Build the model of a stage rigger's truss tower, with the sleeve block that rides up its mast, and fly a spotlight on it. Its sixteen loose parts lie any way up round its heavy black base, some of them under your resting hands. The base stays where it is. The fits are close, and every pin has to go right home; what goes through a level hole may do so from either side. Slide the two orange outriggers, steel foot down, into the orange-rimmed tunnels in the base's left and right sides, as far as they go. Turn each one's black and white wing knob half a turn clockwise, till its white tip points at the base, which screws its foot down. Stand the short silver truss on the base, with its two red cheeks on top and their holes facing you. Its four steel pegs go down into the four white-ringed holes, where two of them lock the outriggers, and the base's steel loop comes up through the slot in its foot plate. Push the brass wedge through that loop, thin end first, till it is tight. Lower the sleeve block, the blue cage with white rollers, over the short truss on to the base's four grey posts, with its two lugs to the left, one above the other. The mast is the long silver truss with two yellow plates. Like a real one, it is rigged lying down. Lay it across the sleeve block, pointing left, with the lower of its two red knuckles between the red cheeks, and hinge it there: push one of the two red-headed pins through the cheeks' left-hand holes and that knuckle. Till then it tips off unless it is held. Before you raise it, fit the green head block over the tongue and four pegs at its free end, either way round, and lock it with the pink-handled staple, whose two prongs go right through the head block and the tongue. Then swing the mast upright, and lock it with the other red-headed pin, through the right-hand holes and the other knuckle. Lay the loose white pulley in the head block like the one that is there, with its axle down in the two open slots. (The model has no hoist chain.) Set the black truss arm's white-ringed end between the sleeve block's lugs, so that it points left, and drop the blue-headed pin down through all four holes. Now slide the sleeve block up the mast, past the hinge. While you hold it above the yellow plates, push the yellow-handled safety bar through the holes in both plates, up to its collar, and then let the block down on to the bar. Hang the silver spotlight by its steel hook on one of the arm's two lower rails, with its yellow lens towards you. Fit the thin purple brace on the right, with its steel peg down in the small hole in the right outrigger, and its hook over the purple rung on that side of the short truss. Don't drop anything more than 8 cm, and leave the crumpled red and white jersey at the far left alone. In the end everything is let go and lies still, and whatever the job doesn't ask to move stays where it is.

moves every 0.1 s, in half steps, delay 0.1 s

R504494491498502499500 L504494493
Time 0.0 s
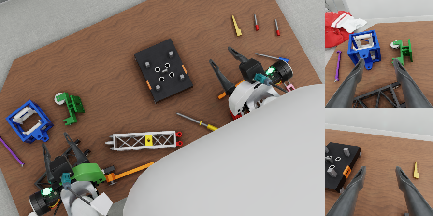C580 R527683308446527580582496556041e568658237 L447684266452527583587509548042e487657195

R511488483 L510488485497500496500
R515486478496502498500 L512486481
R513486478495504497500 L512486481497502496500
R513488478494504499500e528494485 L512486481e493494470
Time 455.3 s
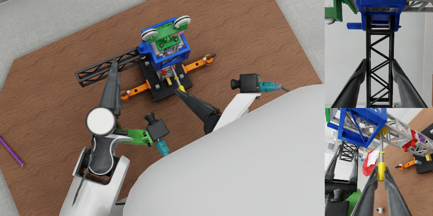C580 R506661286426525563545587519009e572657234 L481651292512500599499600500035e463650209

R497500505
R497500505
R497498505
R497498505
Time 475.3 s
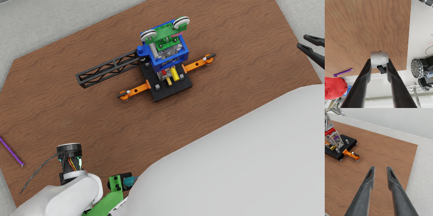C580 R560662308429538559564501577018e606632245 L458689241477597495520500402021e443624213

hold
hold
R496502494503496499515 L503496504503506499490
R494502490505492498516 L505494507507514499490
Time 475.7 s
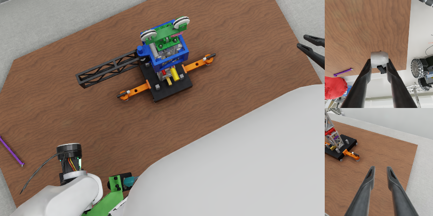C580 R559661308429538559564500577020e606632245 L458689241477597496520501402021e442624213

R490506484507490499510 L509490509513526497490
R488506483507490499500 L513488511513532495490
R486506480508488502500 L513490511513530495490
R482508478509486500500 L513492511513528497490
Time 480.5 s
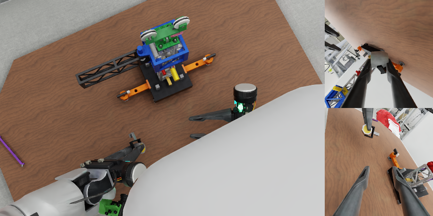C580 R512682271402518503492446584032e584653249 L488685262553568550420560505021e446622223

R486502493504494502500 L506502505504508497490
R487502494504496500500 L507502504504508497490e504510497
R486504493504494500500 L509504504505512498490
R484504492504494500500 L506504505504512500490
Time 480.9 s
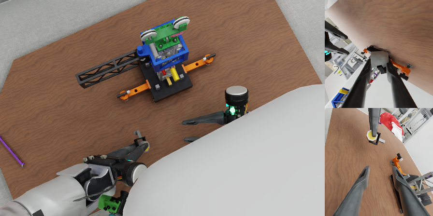C580 R509683269402518499488443582032e581653249 L489686263559565548422561513021e447624224

R486504493504494500500 L508502506504510500490
R487504494504496500500 L508502506505510498490
R487502496504496502500 L506502505505508498490
R488500497504496502500 L505502503504506500490
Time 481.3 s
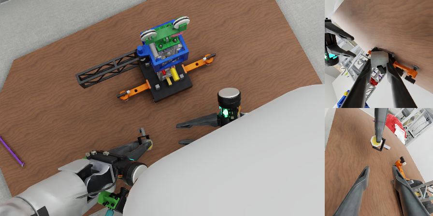C580 R506684268402519495485441580032e579654250 L491686263563563546423561521021e448625225

R491500496 L505502503503506499490
R491502496504496502500 L505502504503508499490
R491502496 L503502504502508501490
R493500496504498500500 L504502502502506501490
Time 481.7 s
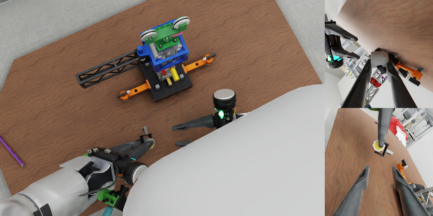C580 R505685267402518493484440578032e577654251 L492687264565562544425561526021e449625226

R493500496 L504500502503504499490
R492500498502498501500 L504500502503504499490
R492502498502496501500 L503502504502504501490
R493500496 L503502504502506501490
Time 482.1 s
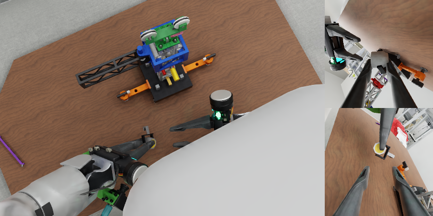C580 R504685267402518492482439577032e577655251 L492687264567561543426560529021e449626226

R493500496504498500500 L504502502503506499490
R493500496 L504502502503504499490
R493500496502498501500 L504502502503504499490
R493502496 L504502502503506499490
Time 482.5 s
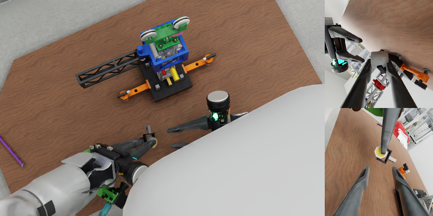C580 R503685266402519491481437576032e576655251 L493687265568560542427560533021e450626227

R493502496502496501500 L504502502
R493500496 L504502502502504501490
R494500499
hold
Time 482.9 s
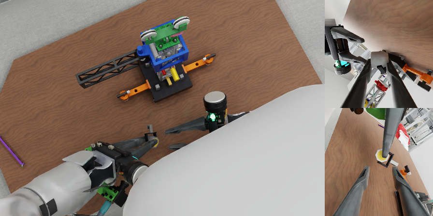C580 R502686266402518489480437575032e574655252 L494687265570559541428560536021e450626228

hold
hold
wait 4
R496500500503498499500
R488502501504498500500
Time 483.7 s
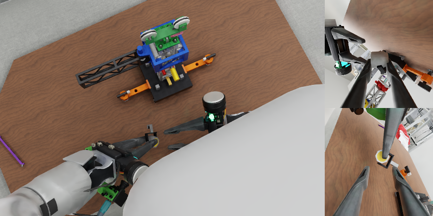C580 R501686265402518489479437575032e574655252 L494687265570559540428560536021e450627228

R487504503504498500500
R488502501503496499500
R490502502
R495502502
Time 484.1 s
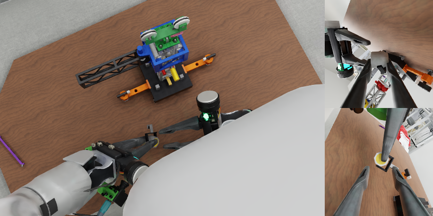C580 R499686266403519487478435572032e572655253 L494687265570559540428560536021e450627228

R496502500
R492502498
R492502498
R494502499
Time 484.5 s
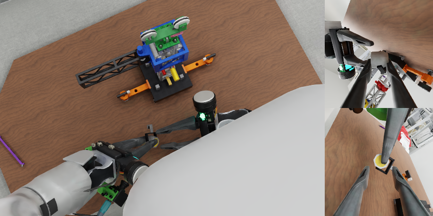C580 R497687266403519487477435572032e570655253 L494687265570559540428560536021e450627228

R494502499
R494502499
R495502502
R495502502
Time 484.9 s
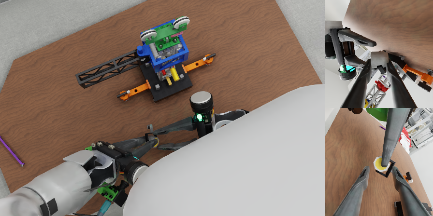C580 R496687265403519487477435572032e569656253 L494687265570559540428560536021e450627228

R494502499
R494502499
R496502500
R496502500
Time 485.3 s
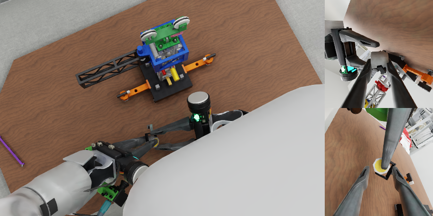C580 R495687265403519487477435572032e568656253 L494687265570559540428560536021e450627228

R496502500
R496502500
hold
hold
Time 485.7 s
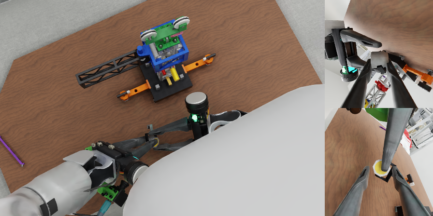C580 R494687265403519487477435572032e567656253 L494687265570559540428560536021e450627228

hold
R499500502501500498467
R500500500501500498467
R500500500500500500479
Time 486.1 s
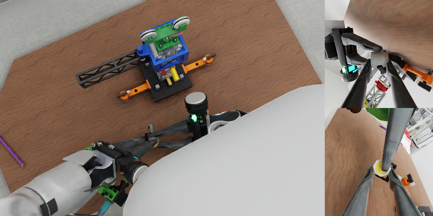C580 R494687265403520487477435572021e567656254 L494687265570559540428560536021e450627228

R500500500500500500479
R500500500500500500479
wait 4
L500500500500500500514
L500500500500500500506
hold
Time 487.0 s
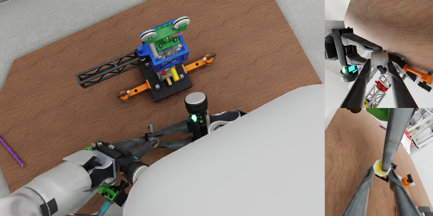C580 R494687265403520487477435572021e567656254 L494687265570559540428560536025e450627228

hold
hold
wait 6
L493492496
L484486492
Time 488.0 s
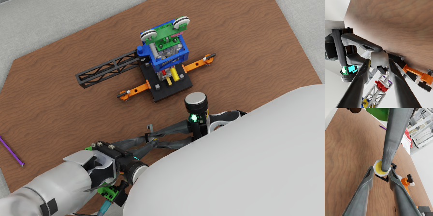C580 R494687265403520487477435572021e567656254 L494687265570559540429560536027e450626227

L485490495
L486488493
L483484489
L478482489
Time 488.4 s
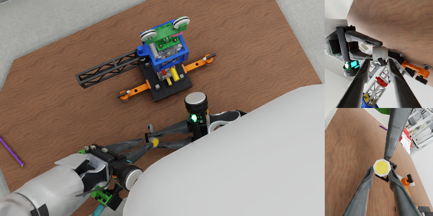C580 R494687265403520487477435572021e567656254 L491685263570559540429560536027e448624225

L478482489
L478482489
L484486492
R496492503509502500490 L487488496492492489500
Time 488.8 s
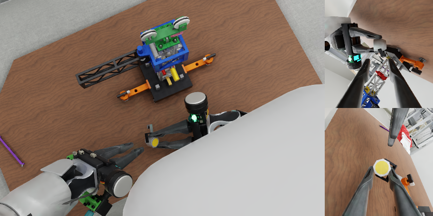C580 R494687265403520487477435572021e567656253 L487681261570559540428560536027e445621222

R493486505519504498490 L486486497484484479500
R493484505521506497490 L483486498483480476500e491504478
R494484504521506497490 L485486499483480476500e492506476
R494484504519504498490 L485486499481480475500
